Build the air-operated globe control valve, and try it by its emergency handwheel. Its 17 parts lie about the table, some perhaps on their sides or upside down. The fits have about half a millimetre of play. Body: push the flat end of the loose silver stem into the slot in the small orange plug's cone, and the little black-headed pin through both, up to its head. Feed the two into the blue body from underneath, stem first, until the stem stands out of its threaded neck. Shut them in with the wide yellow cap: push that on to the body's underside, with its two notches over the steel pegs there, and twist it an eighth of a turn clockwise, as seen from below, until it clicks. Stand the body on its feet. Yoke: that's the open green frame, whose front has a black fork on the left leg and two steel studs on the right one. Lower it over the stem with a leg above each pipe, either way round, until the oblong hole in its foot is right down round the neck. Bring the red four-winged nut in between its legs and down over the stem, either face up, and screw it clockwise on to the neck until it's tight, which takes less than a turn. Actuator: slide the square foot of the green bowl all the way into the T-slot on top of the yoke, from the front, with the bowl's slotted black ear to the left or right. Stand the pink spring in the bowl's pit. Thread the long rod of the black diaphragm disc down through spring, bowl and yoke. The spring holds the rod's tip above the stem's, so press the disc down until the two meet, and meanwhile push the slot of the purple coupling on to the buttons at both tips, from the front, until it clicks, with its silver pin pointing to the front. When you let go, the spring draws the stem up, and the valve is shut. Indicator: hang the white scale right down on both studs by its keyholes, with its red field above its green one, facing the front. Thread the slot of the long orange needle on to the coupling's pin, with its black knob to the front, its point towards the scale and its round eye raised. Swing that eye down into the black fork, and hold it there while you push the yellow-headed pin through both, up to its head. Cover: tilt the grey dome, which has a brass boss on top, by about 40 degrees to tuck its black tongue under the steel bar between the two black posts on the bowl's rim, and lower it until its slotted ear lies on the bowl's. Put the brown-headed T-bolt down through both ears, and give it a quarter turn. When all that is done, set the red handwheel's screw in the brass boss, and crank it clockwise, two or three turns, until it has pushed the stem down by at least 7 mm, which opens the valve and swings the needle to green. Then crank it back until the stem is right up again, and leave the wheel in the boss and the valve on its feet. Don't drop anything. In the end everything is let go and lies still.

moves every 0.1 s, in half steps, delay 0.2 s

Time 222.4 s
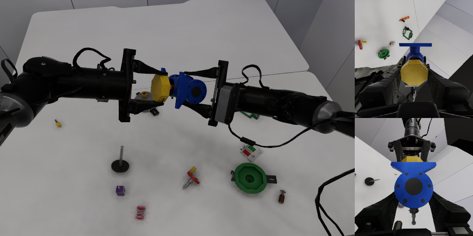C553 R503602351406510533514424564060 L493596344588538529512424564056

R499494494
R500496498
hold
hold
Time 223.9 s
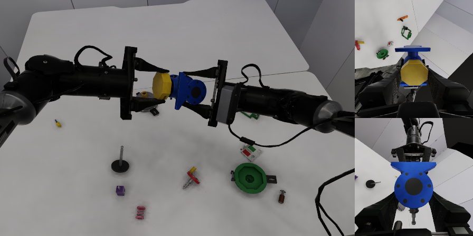C553 R503600349405509530513424564060 L494595345588537528512423563056

L502506502
hold
hold
hold
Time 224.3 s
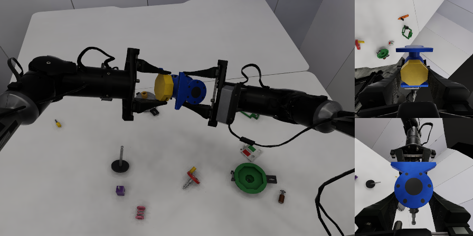C553 R503600349405509530513424564060 L494596345589537527512424564056

hold
L502500502
L504498500
L506500501
L506500503
L506500503
L506500503
L506500503
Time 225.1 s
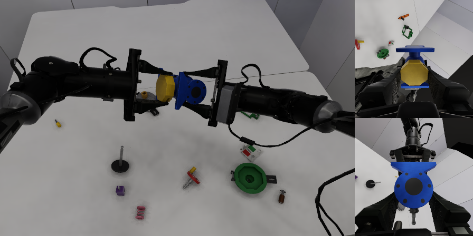C553 R503600349405509530513424564060 L495597345589537527513424564056

L506500503
L506500503
L504500502
hold
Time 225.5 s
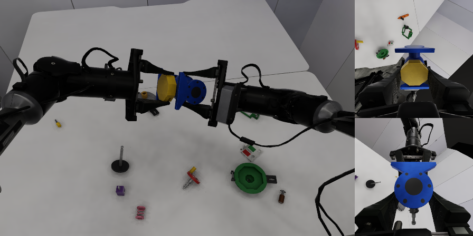C553 R503600349405509530513424564060 L496597346589537527512424564056

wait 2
L506502501
L510504503
L512504503
L510502503
L506502503
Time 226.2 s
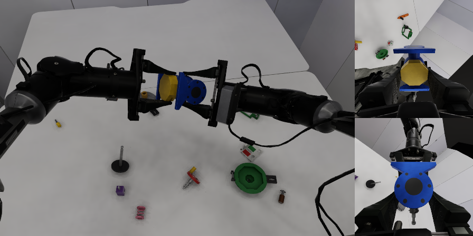C553 R503600349405509530513424564060 L497597346589537527513424563056

L506502503
L508502503
L508502503
L510504501
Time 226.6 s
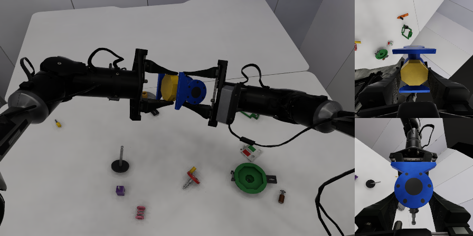C553 R503600350405509530513424564060 L498598347589537527513424563056

L510504501
R496500496 L512504501
R496500496 L512504501
R496498496 L512504499
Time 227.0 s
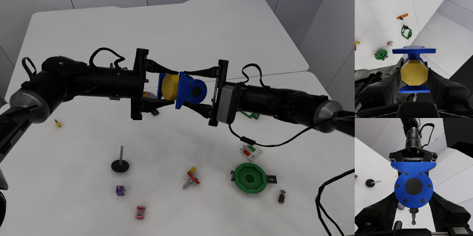C553 R503601350405509531513424564060 L498598347588537528513423563056

R495498493 L510504499
R496498496 L506502499
R496498496 L506502499
R496498496 L506502499
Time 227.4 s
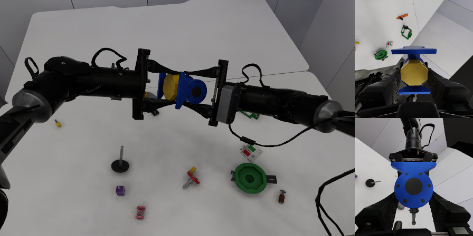C553 R503601350405509531513424564060 L499598347588537528513423563056

R496498496 L506500499
R496500496 L506500499
R498500496 L506502499
R498500496 L506502499
R498500496 L500500500
R496500496
R496500496
R496500496
R496500496 L500500500510504503490
R496500496 L500502500519508506490
R496500496 L500502498527512509490
R496500496 L500502498533514511490
R496500496 L500502498533514511490
R496500496 L500502498535516512490
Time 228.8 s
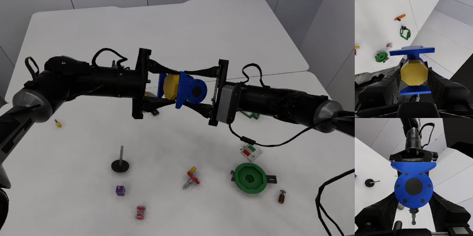C553 R503601350405509531514424563060 L499598348589537528517419556056

R496500496 L500502498535516514490
R496500496 L500502498535516514490
R496500496 L500502498535516514490
R496500496 L500502498535516514490
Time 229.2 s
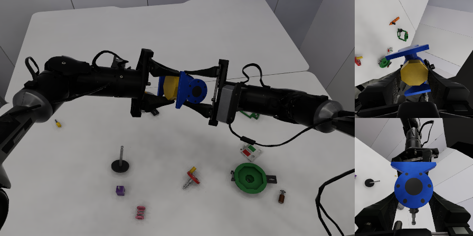C553 R503601350405509531514424563060 L499598348589537528525412540056

R496500496 L500502498535516514490
R496500496 L500502498535516514490
R496500496 L500502498537516514490
R496500496 L500502498537516514490
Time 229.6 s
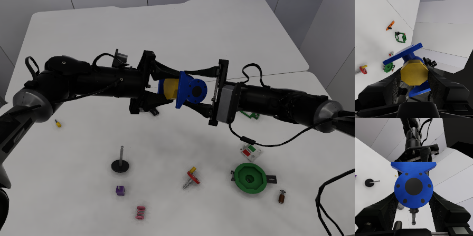C553 R503601350405509531514424563060 L499598348588538528532408523056

R496500496 L498502498537516514490
R496500496 L498502498535516514490
R496500496 L498502498535516514490
R496500496 L498502498535516514490
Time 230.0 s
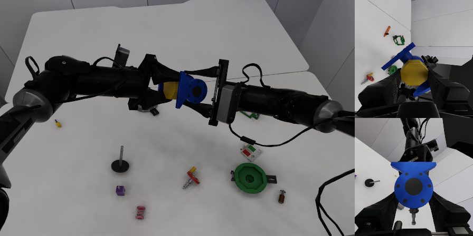C553 R503601350405509531514424563060 L499598348588538527538408504056

R496500496 L500502498525512511490
R498500496 L500502498515508508490
R496500496 L500500500500500500490
R498500496
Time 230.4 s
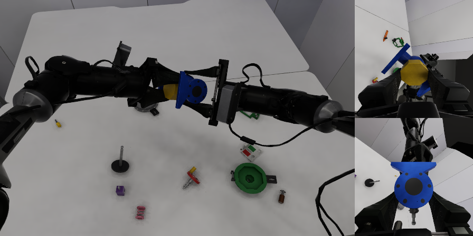C553 R503601350405509531514423563060 L499598348588538527542409492056

R498500496
R496500496
R496500496 L500500500502500500518
R498500496 L500500500502500500518
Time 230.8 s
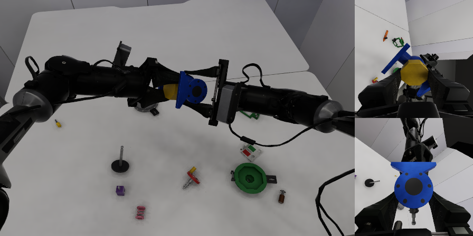C553 R503601350405509531514424563060 L499598348588538527541409492056

R498500496 L500500500502500500514
R511504511 L492500501
R515500534496514502490 L465496492503498506500
R518496554489524507490 L435490483503496508500
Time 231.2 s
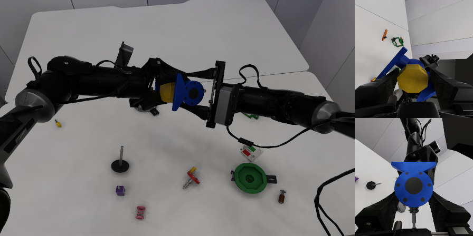C553 R501600348405508529513424564060 L500598347589538527541409492072

R521492567487530509490 L422488478503496510500
R526496583483536510490 L417504469504494521500
R531500590479540510490 L418522461505494529500
R533502586479538510490 L424534460505492531500
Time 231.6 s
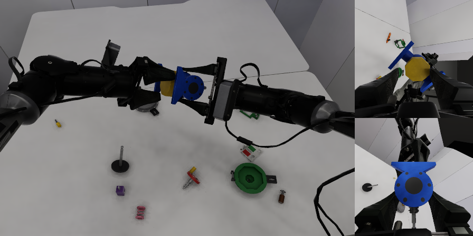C553 R502598351406506534519427566060 L492596346586540531544411492072

R536506582479538508490 L424536460505492533500
R538508580479536508490 L422536462507490533500
R536510576479534508490 L421534464507488533500
R539512572479534510490 L422536462506488535500
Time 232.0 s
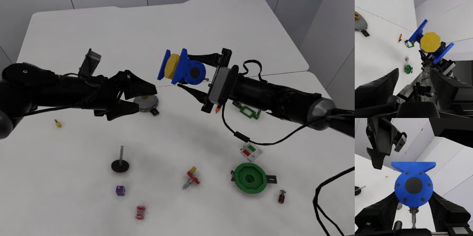C553 R504597361412504548535436568060 L481601340579552534557419491072

R539512570477534510490 L420536459506488535500
R539512568477532510490 L420536459504490535500
R539514566477532510490 L420536455504490535500
R540516562477532510490 L420538453504490535500
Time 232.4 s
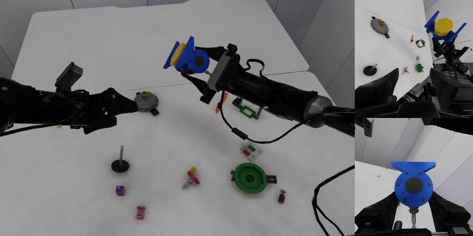C553 R508598370420504560549446569060 L470606333566563540571430492072

R542518561477530510490 L421538451504490535500
R540520556477530510490 L421538450504490535500
R541520553477528512490 L421538448504492535500
R541520553477528512490 L421538448504492535500
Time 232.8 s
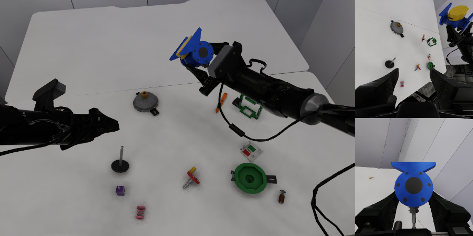C553 R512599377428506570561458567060 L459612326553572545582444494072

R541522549475528511490 L423538446502492536500
R539524546475526511490 L425538444502492536500
R540524544475526511490 L426538442502492536500
R538526540475524511490 L426538440502492536500
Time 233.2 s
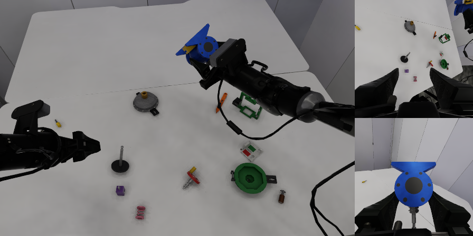C553 R516602384438511578574473562060 L447618316536580548592462496072

R538528538475524511490 L428538438500492536500
R537528534475522511490 L430536440500494536500
R533530532475522511490 L430536438500494536500
R531530529474522513490 L432538437500494538500
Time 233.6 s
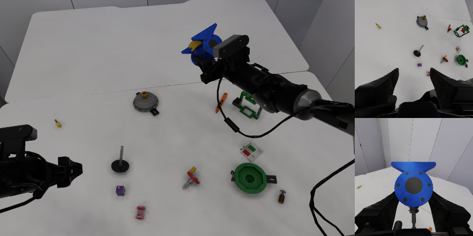C553 R519605388445516582581486557060 L438623308521584550597477498072

R529530527475520511490 L436536437498494536500
R530536525470520515490 L454524459499496526500
R530540525466522519490 L472512479499496514500
R528544523461522522490 L485504492499498506500
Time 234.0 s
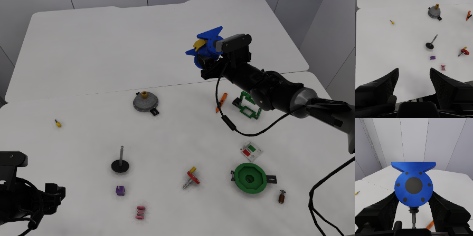C553 R522609391452522585587501549060 L429629298505587550600495499072

R526548519461522522490 L486502495
R524548517461522522490 L488502495
R525548515462522520490 L490502495
R525546513462524520490 L494502495
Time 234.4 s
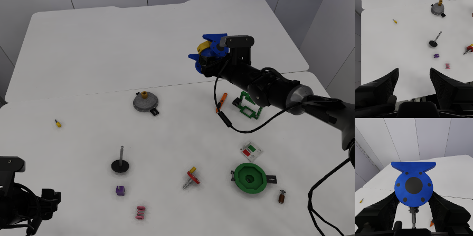C553 R524615393458533585590523536060 L427629297502587550600499499072

R525544511461526522490 L496502496
R527544509464526520490 L498502498
R527544507464528520490
R528546505464528520490
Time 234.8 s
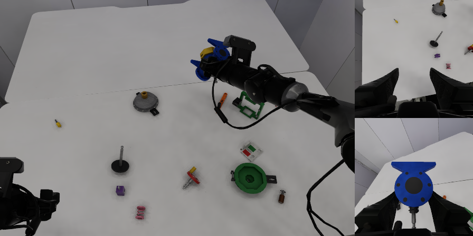C553 R526623394464545581589544515060 L426630297501587550600499500072

R530546505466530519490
R528544503466528517490
R528544501466530517490
R526544497466528515490
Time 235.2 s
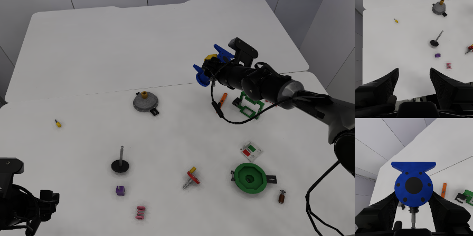C553 R528628394469554578582557494060 L426630296501587550600499500072

R523544492464528516490
R519546488464528518490
R514546485462526518490
R506546481462524520490
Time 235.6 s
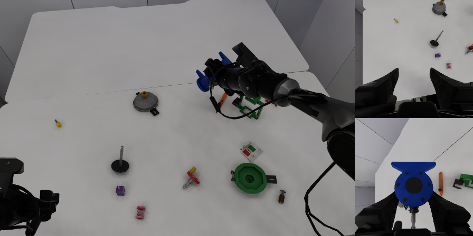C553 R529634393473564572572563471060 L426630296501587550600499500072

R502546476460522520490
R497544470458520520490
R493544467458518522490
R490538465460516520490
